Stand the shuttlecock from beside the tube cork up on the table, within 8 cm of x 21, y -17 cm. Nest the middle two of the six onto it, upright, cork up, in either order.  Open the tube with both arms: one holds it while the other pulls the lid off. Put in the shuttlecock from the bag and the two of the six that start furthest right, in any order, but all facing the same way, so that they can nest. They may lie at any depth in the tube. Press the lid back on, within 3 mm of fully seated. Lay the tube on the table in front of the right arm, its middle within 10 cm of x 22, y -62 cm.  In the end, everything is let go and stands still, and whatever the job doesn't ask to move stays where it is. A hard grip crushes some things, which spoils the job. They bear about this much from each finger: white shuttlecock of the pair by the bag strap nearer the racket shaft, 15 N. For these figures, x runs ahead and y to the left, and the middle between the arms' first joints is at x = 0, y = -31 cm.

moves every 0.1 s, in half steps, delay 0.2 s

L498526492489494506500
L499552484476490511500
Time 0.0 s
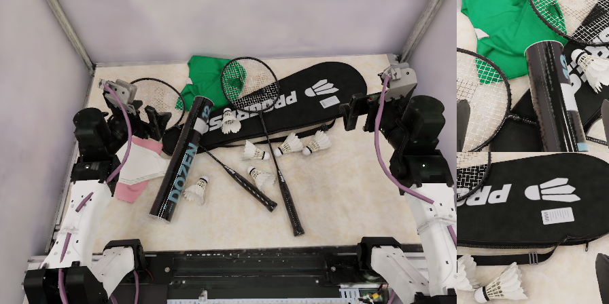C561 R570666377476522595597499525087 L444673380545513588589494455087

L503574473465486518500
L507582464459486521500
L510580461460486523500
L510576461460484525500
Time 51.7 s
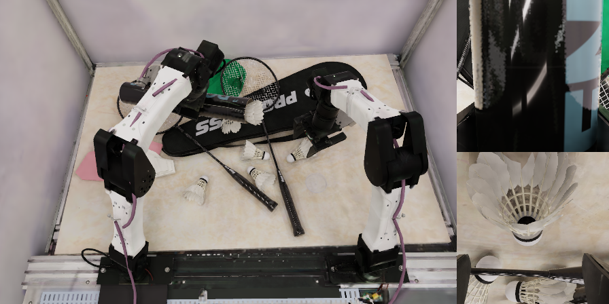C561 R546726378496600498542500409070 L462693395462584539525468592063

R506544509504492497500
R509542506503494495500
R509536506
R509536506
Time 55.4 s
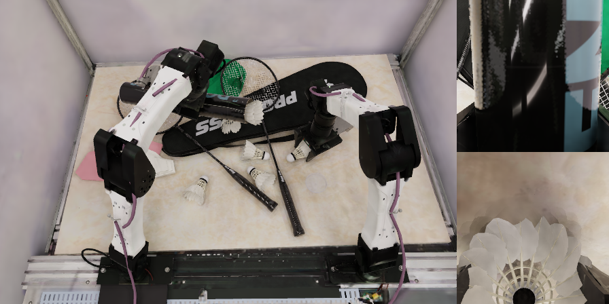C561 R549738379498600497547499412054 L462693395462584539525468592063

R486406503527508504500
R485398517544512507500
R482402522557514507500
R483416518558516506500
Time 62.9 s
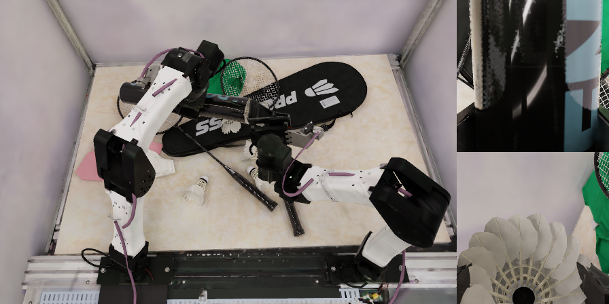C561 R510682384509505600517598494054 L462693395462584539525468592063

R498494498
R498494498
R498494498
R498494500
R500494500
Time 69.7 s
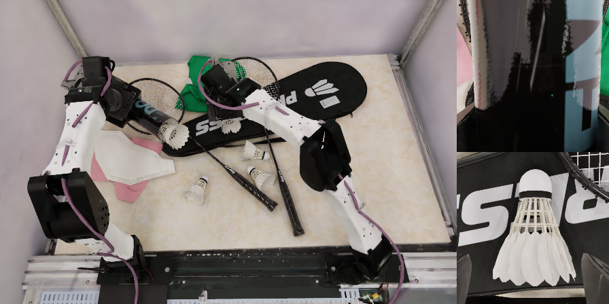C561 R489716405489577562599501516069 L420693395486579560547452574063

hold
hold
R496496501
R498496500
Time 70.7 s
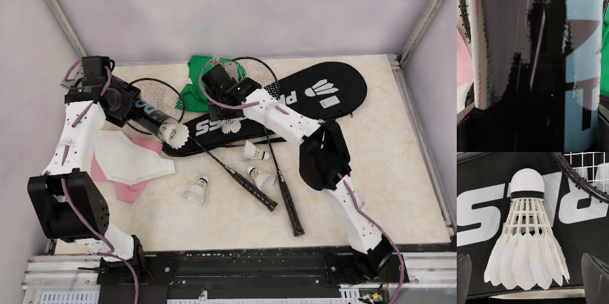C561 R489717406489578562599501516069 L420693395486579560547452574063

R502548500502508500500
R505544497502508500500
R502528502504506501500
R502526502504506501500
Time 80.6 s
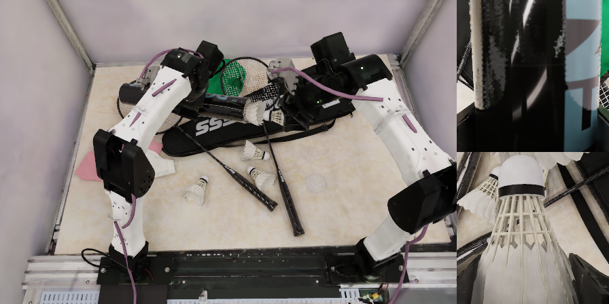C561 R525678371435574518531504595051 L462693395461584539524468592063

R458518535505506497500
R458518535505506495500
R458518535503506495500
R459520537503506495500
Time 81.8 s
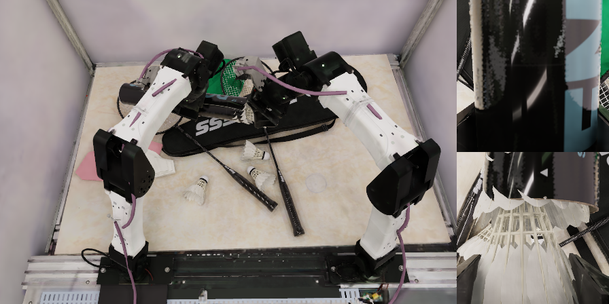C561 R508681377435574518531504595051 L462693395461583539524468592063

R479516525504504497500
R480514523505504497500
R484514522505504497500
R490514520505504497500
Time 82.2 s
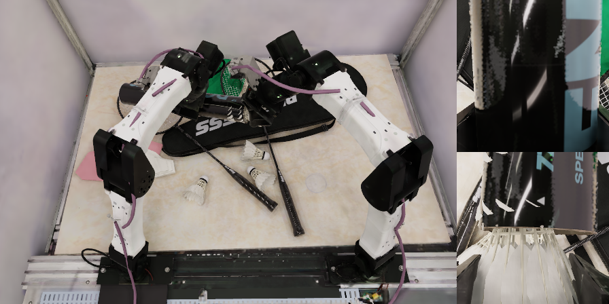C561 R506682378435574517531505595051 L462693395461583539524468592063

R492512520504504497500
R494512522504504497500
R494512520504504497500
R495514517503504495500
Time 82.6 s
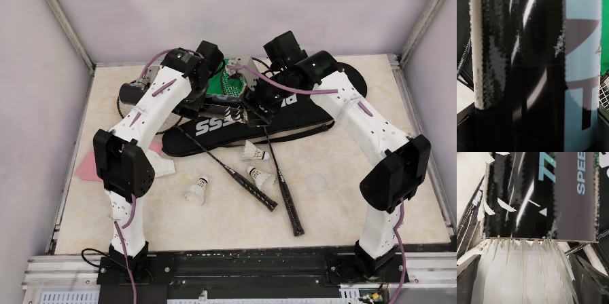C561 R505682378435574518531504595051 L462693395461583539524468592063

R497512515504504497500
R499508513
R500502508
R501502504
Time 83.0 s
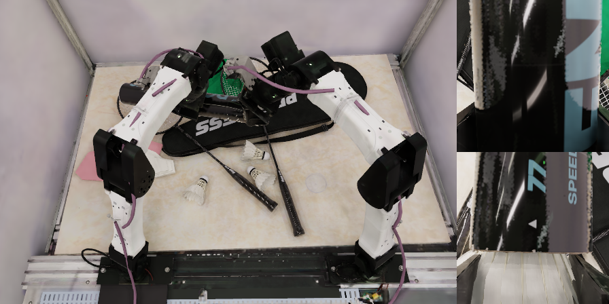C561 R504683380436575519532503595051 L462693395461584539524468592063

R502504502
R502504498
R504504497
R503504495
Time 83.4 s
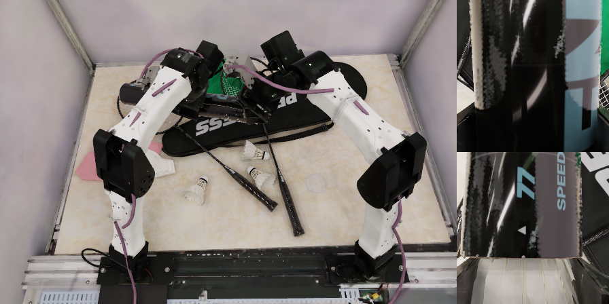C561 R504683381436574521533502594051 L462693395462584539524468592063

R504504497
R504504497
R504504497
R502504498
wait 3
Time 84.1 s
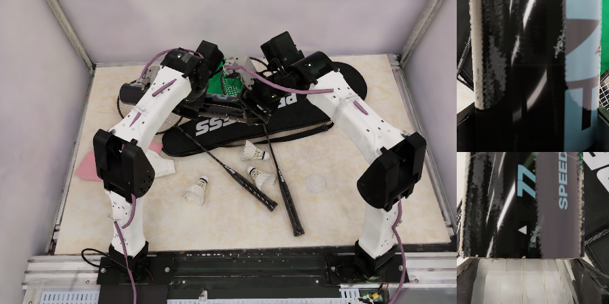C561 R504684381437575520533502594051 L462693395462584539524468592063

hold
R502498498500500500536
R502498498500500500536
R502498500500500500527
hold
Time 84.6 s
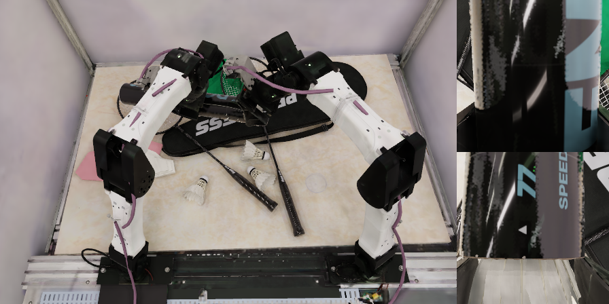C561 R504684381437575520533502594085 L462693395462584539524468592063

hold
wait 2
R510484490495500497500
R519470482493498495500
R530450477492498493500
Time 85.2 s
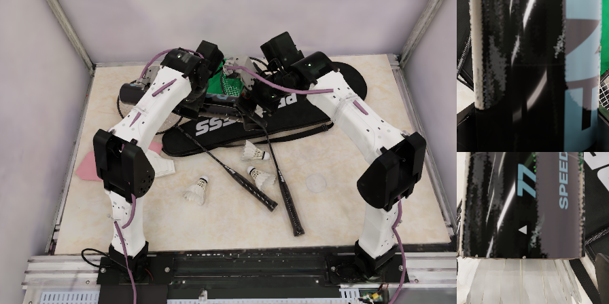C561 R504684380437575520533503594086 L462693395462584539524468592063

R538440478492496493500
R559462480494494489500
R576490484495494487500
R588524482494492483500
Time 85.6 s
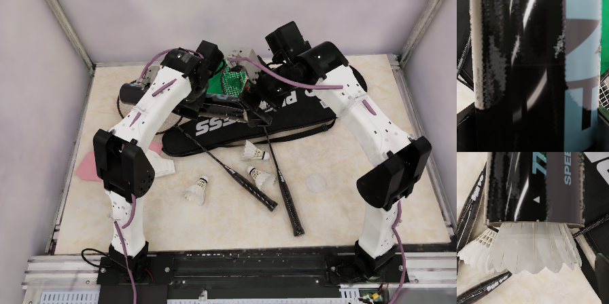C561 R508673378438576521533502594086 L462693395462584539524468592063

R592534479496492482500
R587528476501490485500
R583524475505490485496
R579526475505492485500
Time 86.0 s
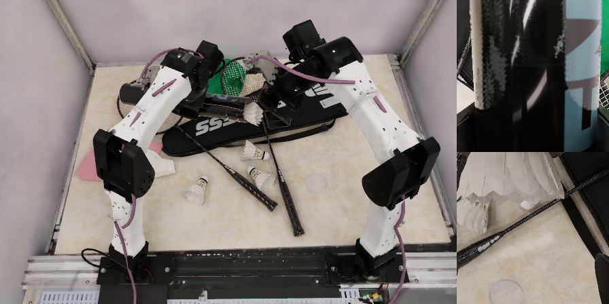C561 R522680377446582516533504594086 L462693395462584539524468592063

R579534475502494481500
R560528483503496485500
R560534485502496481500
R560540483502498479500
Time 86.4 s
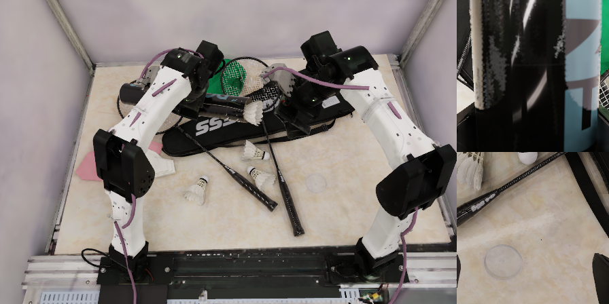C561 R534686373452587513532504595083 L462693395462584539524468592063

R569548479501498477500
R556534486504500481500
R554536487504500481500
R552542485504498479500
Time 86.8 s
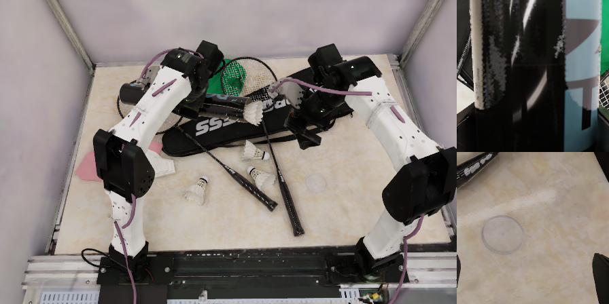C561 R542695369460591510533505594083 L462693395462584539524468592063

R559556478499500476500
R550542484500500480500
R546544484501500477500
R541550483501498475500
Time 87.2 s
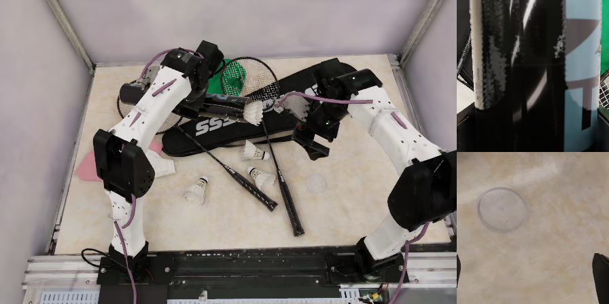C561 R549703364469595507534505594083 L462693395462584539524468592063

R545564472498498472500
R537546480497498478500
R523546481499498478500
R511542483499498478500
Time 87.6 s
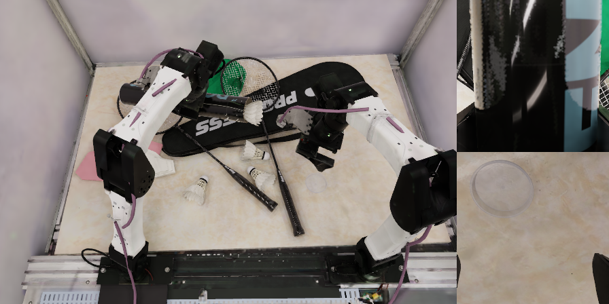C561 R555713360480598503536505593083 L462693395462584539524468592063

R505550476497498476500
R503546475496500478500
R505534485497502484500
R504532489497502484500
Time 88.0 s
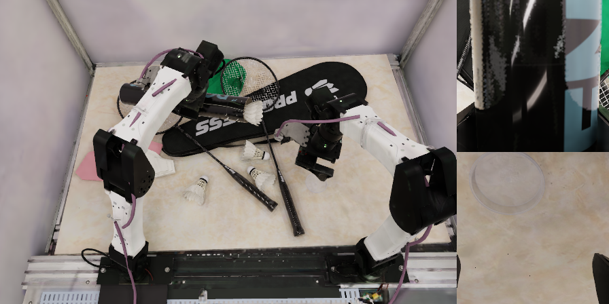C561 R556719357488599502534502594083 L462693395462584539524468592063

R500530490495502485500
R497532486495500485500
R497530484493500485500
R501526484493502487500
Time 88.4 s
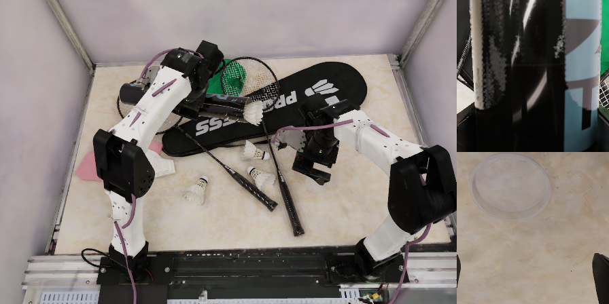C561 R555722356493600502534501594083 L462693395462584539524468592063

R501524485493502487500
R501526484493502487500
R501524485493500487500
R503518487494500489500
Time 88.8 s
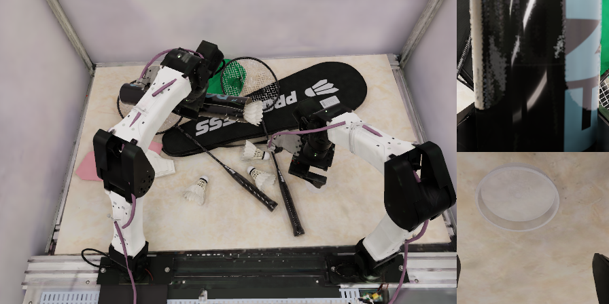C561 R554725355495600501535501594083 L462693395462584539524468592063

R506514491496502491500
R508510490496502493500
R508510490496500493500
R506508489494500493500
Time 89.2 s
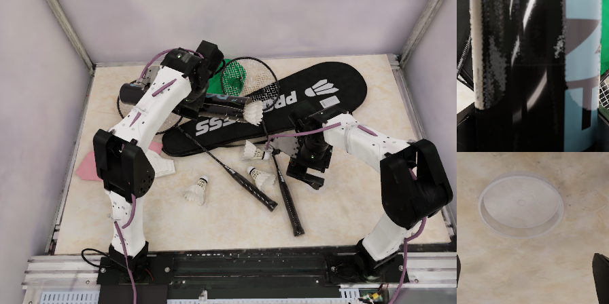C561 R553726355497600501535501594083 L462693395462584539524468592063

R506506491494500493500
R504504491495500495500
R505502493
R503498495
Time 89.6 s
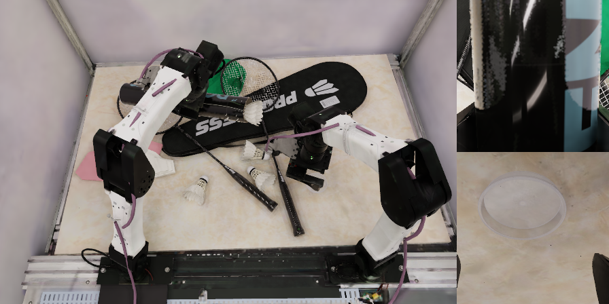C561 R554727354499600500535501594083 L462693395462584539524468592063

R503498495
hold
hold
hold
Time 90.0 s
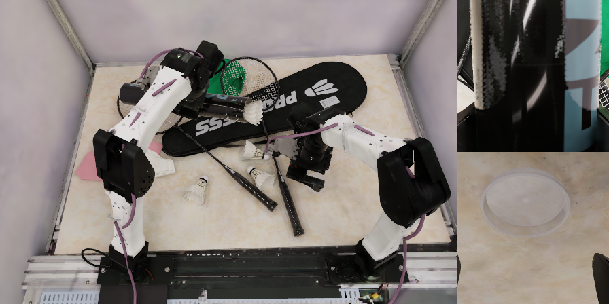C561 R554727354500600498535502594083 L462693395462584539524468592063

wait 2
R497512505502500502500
R495524507
R497538505
R496546503
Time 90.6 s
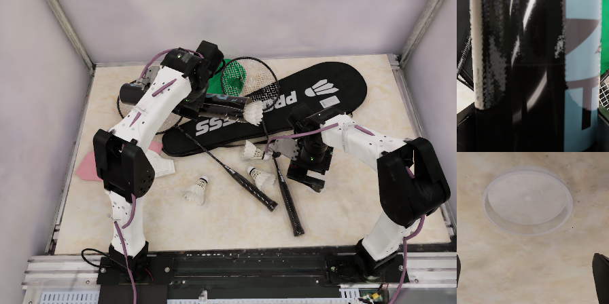C561 R554728353500600498535502594083 L462693395462584539524468592063

R496544503
R495536507505500503500
R494530509507500503500
R494526509505500503500
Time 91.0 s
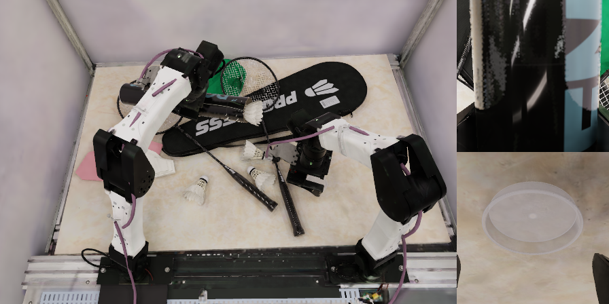C561 R555734352501600496535503594083 L462693395462584539524468592063

R495526507
R495520507
R497520505
R497520507
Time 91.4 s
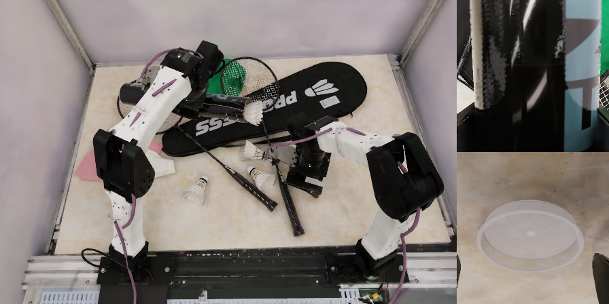C561 R555737352501600497535503594083 L462693395462584539524468592063

R497516505
R497514505
R497508505
R497506505
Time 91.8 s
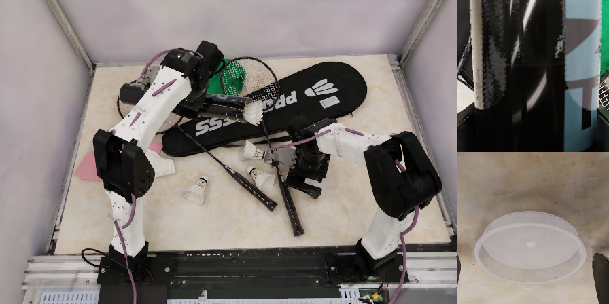C561 R555739353500600497535502594083 L462693395462584539524468592063

R499506504
R498506502
R498506502
R498504502
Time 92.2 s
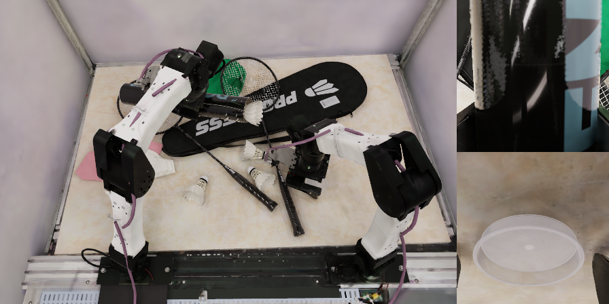C561 R554739353500600498535502594083 L462693395462584539524468592063

hold
hold
hold
hold
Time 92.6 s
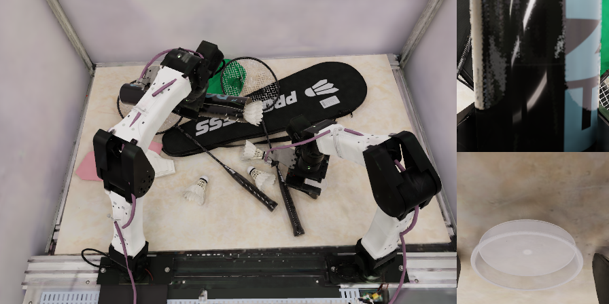C561 R554740353500600499535501594083 L462693395462584539524468592063

hold
R502500500500500500467
R502500500500500500467
R502500500500500500477
R502500500500500500487
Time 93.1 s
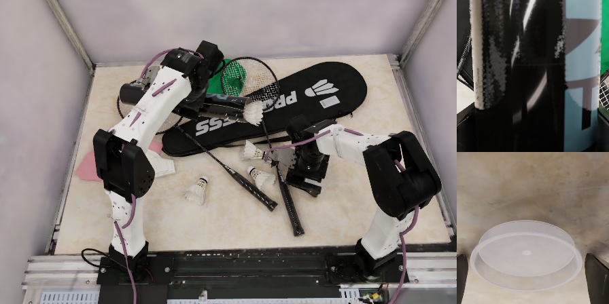C561 R554740353500600499535501594064 L462693395462584539524468592063

R500500500500500500486
R502500500500500500486
R504480491496500499490 L506508499497500496490
R507460484493500497490 L512518498496500493490
R504438481495498505490 L516526497496500491490
R497416484501498516490 L518534496496498489490
R480402494513498534490 L520538496495498487490
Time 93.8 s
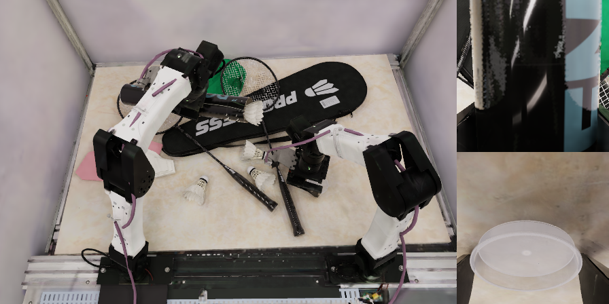C561 R556739351502600495535504593064 L463694395463585539524468592063

R467400499518496549490 L522536497497496484490
R465408497518496558490 L518524500499498486490
R465420491517494560490 L513514503500498490490
R464430485515492560490 L509506504503498493490
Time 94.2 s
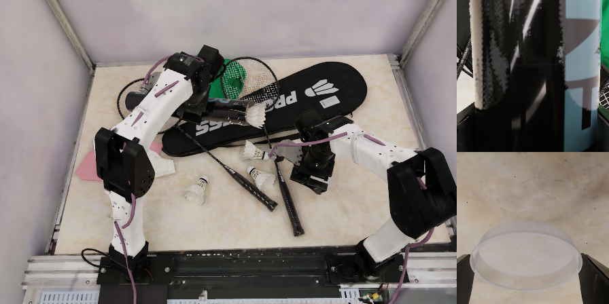C561 R553725351485599505535501594064 L465699394466587535522471593063

R461432488515492562490 L505504505503498495490
R454426497515492564490 L505502503
R450422506520492565490 L505502503
R446420513522490567490 L502502502
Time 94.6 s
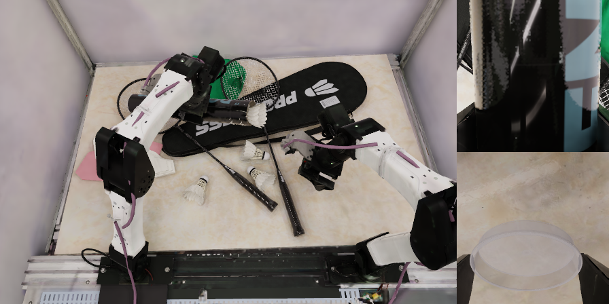C561 R551716349461592511535503594064 L465699394468588535521470593063

R442416518524490568490
R441412522526490568490
R442408526529490570490
R443404528529490570490
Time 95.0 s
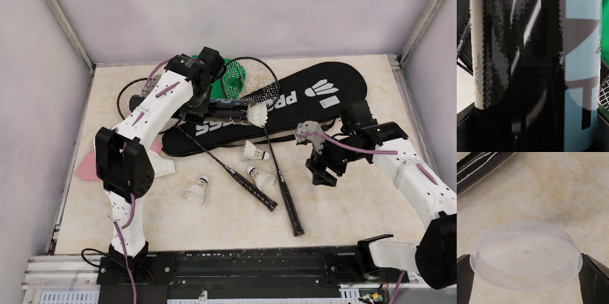C561 R547708351439577519535505594064 L466700394468588536520469593063

R443400530529492572490
R443394532531492571490
R443390532531492571490
R447380538535492570490
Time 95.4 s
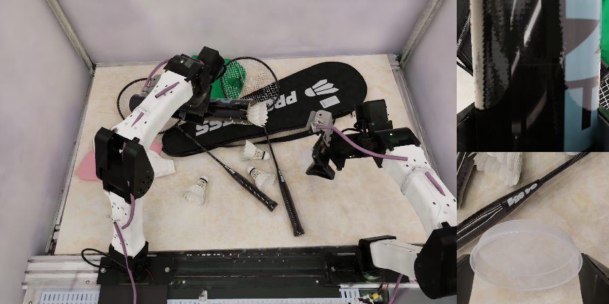C561 R541699355421555526534505594064 L466700394469588536520469593063

R447374542537492568490
R449366541538492566490
R449360541540492563490
R461378529537490550490
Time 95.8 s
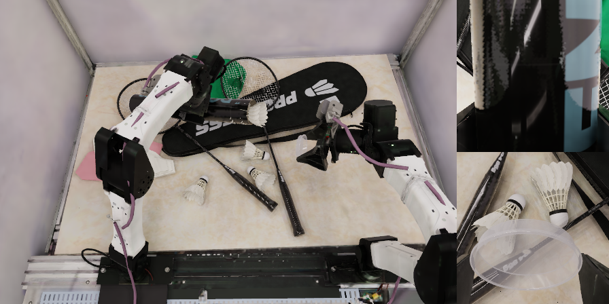C561 R535689361410528532535505594064 L466700394469588536520469593063

R461378529537490550490
R457386529537490550490
R450420535528492547490
R449444537523496540490
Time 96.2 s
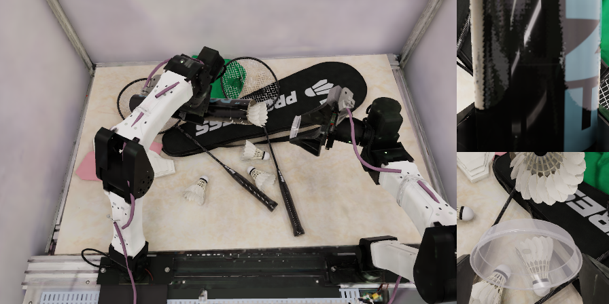C561 R530677368406502535535503594064 L466700394469588536520469593063

R450466533516500529490
R453478528514502518490
R469474519515504511490
R471476518514504507490
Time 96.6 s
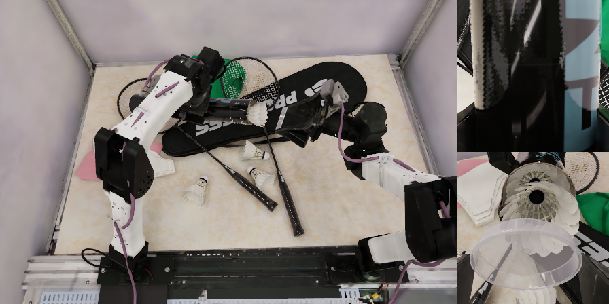C561 R522678373406489531531506595064 L466700394469588536520469593063

R472476520513506505490
R473476518511504504490
R473474520513504503490
R478470523515504505490
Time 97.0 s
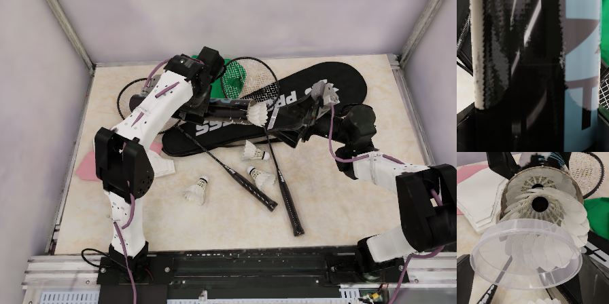C561 R517681373405489531530508595064 L466700394469588536520469593063

R478472523515504503490
R477474519515504503490
R483466516517504505490
R485466517515504505490
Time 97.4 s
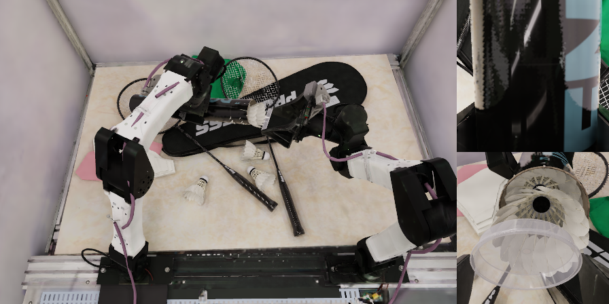C561 R514682374405489531530509595064 L466700394469588536520469593063

R484468520515504505490
R482466520515504505490
R483464518517504505490
R489460515517504505490
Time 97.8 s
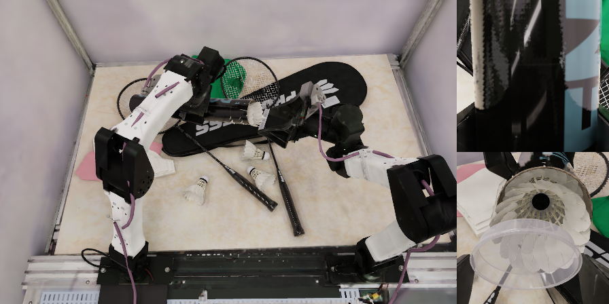C561 R512683375406490531530510595064 L466700394469588536520469593063

R495460513517504505490
R495460513517502505490
R495462513517502505490
R495460513517502505490
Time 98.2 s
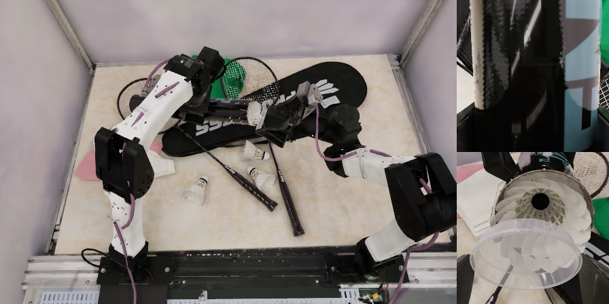C561 R511683375406490532531509595064 L466700394469588536520469593063

R496466509515502505490
R497478505511502504490
R500490502506500501490
R500496502
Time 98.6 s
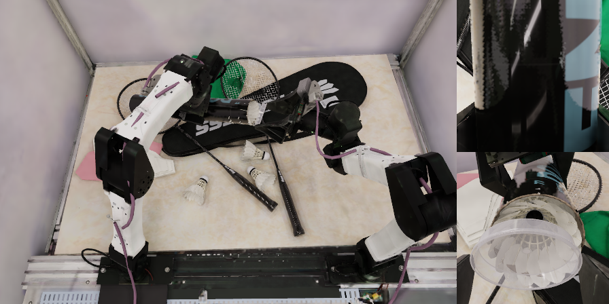C561 R511679377406486531531503595064 L466700394469588536520469593063

hold
hold
R502504500
R502504500
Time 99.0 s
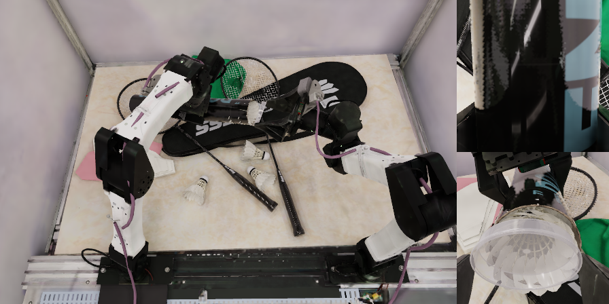C561 R511678377406485531531501595064 L466700394469588536520469593063

R502504500
R502504500
R502504500
R502504500
R500504498
R498506500
R495506503
R493508506
R489508508498498500490
R487506507
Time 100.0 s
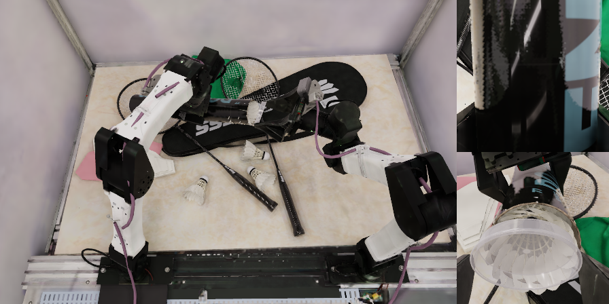C561 R510679378406486531531502595064 L466700394469588536520469593063

R485502507498496500490
R484498503
R484496499
R487502497
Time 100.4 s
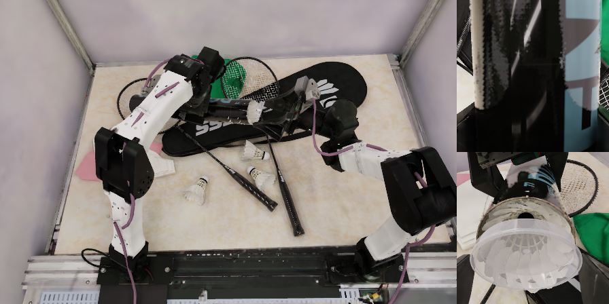C561 R509680380406486531531503595064 L466700394469588536520469593063

R491506496
R493508497
R495508497496498501490
R497514496496500499490
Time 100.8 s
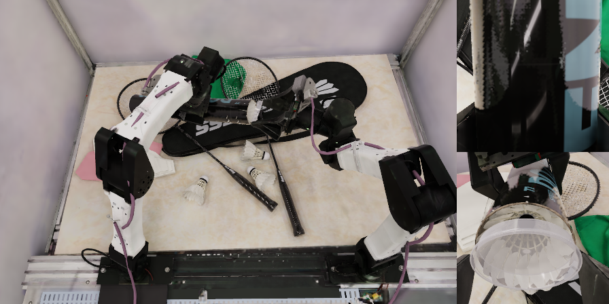C561 R509680380406487531530504595064 L466700394469588536520469593063

R499518496494500499490
R499520496494500499490
R501524496491500498490
R499528496491500494490
R499534496488500490490
R499544496482500481490
R497548495478500474490
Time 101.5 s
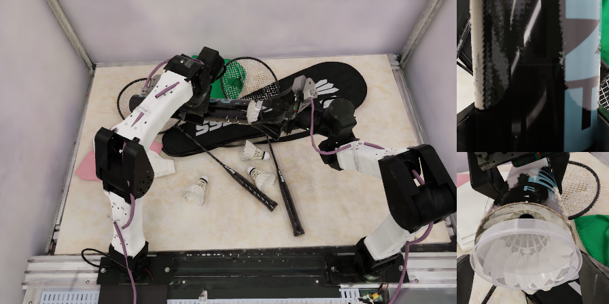C561 R509681380406487531530504595064 L466700394468588536520469593063

R494544493477500468490
R493536487476500464490
R493528485478500464490
R495528485480500461490 L504500501
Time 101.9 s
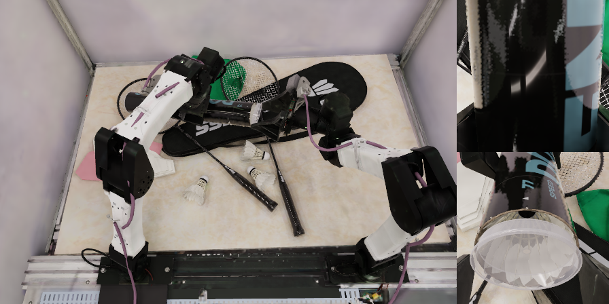C561 R508685381405501531531507595064 L465700394468588536520470593063

R495522487482500463490 L504500501
R493514485485500466490 L504500501
R489506486490500469490 L504500501
R488496490492500473490 L504500501
